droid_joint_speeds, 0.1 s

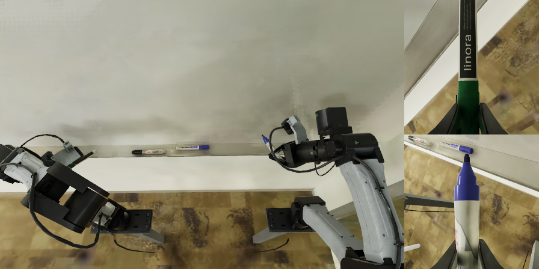R joints 3 49 57 -76 -37 -10, 153 -200 212, 26 62 -74, 42 -76 -49, 16. L joints 62 75 50 -51 19 107, 167 506 93, 39 5 -92, -67 -67 -32, 16. Camera -131 7 844, 49 2 -87, -1 -100 -2

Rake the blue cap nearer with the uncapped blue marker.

[0.00, 0.00, 0.00, 0.00, 0.00, 0.00, 1.00, 0.28, 0.37, 0.28, 0.13, 0.04, 0.06, 1.00]
